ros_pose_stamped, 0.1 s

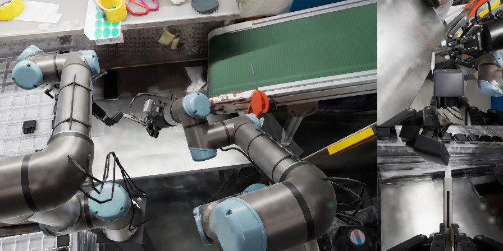R 296 140 190, 29 57 -77, 96 -19 22, 12. L 257 260 258, -35 -68 -65, -53 -43 73, 36. Camera -324 -17 1190, 52 1 -85, 1 -100 0
right_pose: {position: {x: 0.2960, y: 0.1400, z: 0.1897}, orientation: {x: -0.704, y: -0.622, z: -0.318, w: 0.127}}
right_gripper: {position: 0.0124}
left_pose: {position: {x: 0.2573, y: 0.2601, z: 0.2577}, orientation: {x: 0.844, y: -0.333, z: -0.039, w: 0.419}}
left_gripper: {position: 0.0364}

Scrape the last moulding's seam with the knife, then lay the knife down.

right_pose: {position: {x: 0.3025, y: 0.1361, z: 0.1917}, orientation: {x: -0.705, y: -0.621, z: -0.318, w: 0.128}}
right_gripper: {position: 0.0000}
left_gripper: {position: 0.0003}
